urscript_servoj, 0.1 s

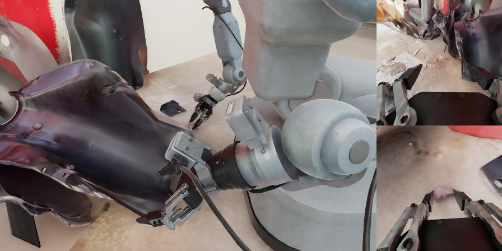R joints -29 29 -105 83 78 47 22, 190 -384 21, 61 17 -77, 26 -97 -1, 48. L joints 116 -75 -72 -135 -21 32 37, 304 331 376, 79 -22 -57, -26 -97 1, 101. Camera 246 652 750, -3 -82 -58, -100 4 0
servoj([-0.4989, 0.5037, -1.8402, 1.4531, 1.3657, 0.8181, 0.3905]) # right
rq_move(133) # right
servoj([2.0298, -1.3065, -1.2561, -2.3631, -0.3636, 0.5617, 0.6485]) # left
rq_move(0) # left

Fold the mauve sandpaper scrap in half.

servoj([-0.6312, 0.4853, -1.6783, 1.4080, 1.3005, 0.8193, 0.3754]) # right
rq_move(158) # right
